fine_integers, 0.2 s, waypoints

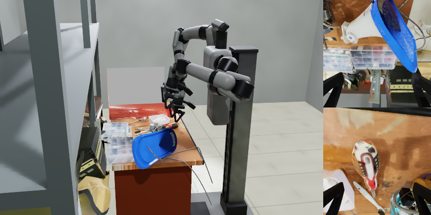R 218 -90 72, 21 6 -98, -15 99 3, 89. L 300 199 268, 30 0 -95, -5 100 -1, 89. Camera 465 1805 836, -8 -94 -34, -100 9 0
21810,-9017,7234,-2194,29175,725,8910,29961,19921,26835,-704,28347,-74,8876

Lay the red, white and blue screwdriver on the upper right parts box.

21612,-10077,7059,-2833,28785,496,8910,29962,19922,26835,-704,28347,-73,8876
